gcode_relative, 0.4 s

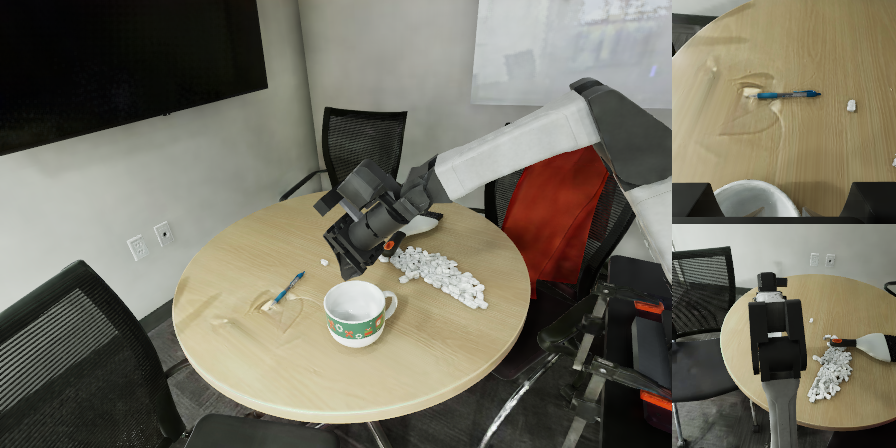R 536 117 127, 72 -1 -70, 3 -100 5, 32. Camera 214 567 548, 53 -69 -49, -82 -56 -10

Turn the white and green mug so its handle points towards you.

G91 G1 X-1.8 Y-9.5 Z-5.6 A1.3 B2.6 C6.1 S31.5
